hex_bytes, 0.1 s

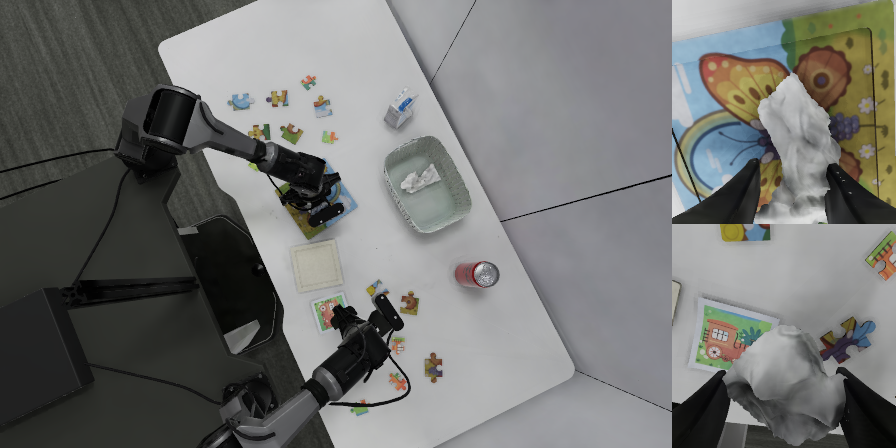R 45 921 -123, -2 100 -2, 59 -1 -81, 61. L -54 1003 188, -2 100 0, -91 -2 -41, 35. Camera 1032, 1 99 12, 100 -1 0

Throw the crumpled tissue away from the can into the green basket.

8008008008008008006518047FA7B0800800800B36
